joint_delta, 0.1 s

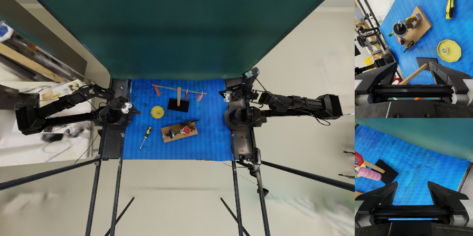R joints -5 -53 50 -34 61 68, 121 -270 260, 54 47 -70, 48 -85 -20, 61. L joints 27 -51 50 -38 64 157, -12 237 251, -29 -65 -70, 41 58 -71, 61. Camera -158 7 802, 20 0 -98, 1 -100 0

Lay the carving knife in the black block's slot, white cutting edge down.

R495507483505505491501 L473481479532477492501
